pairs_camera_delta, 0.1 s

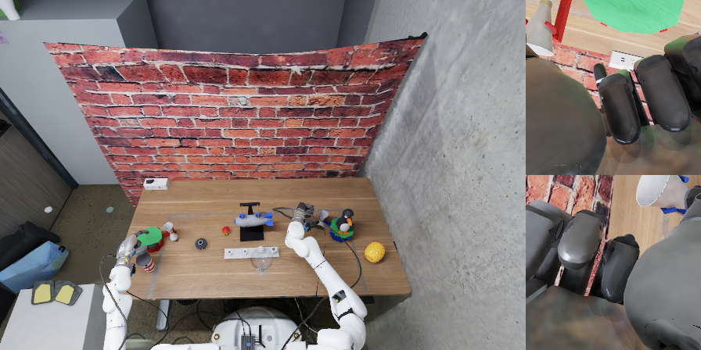R 273 209 1382, 93 -3 37, 26 75 -61, 60, tips -74 -129 230, -69 -203 231, -30 -140 134, -6 -137 140, 10 -146 127. L -545 320 1296, 44 17 88, -73 -51 46, 73, tips -70 129 220, -70 217 219, -28 154 120, -7 157 116, 12 162 110. Camera 1339, -1 -65 -76

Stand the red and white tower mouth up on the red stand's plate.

R: position x=+0 y=+0 z=+0 grip=+2 thumb thumb_x=+0 thumb_y=+0 thumb_z=+0 index index_x=+0 index_y=+1 index_z=+0 middle middle_x=+0 middle_y=+0 middle_z=+0 little little_x=+0 little_y=+0 little_z=+0 | L: position x=-19 y=+24 z=-21 rotation rx=+7.2 ry=+3.6 rz=-3.8 grip=+3 thumb thumb_x=+0 thumb_y=+1 thumb_z=+0 index index_x=+0 index_y=-1 index_z=+0 middle middle_x=+0 middle_y=+0 middle_z=+0
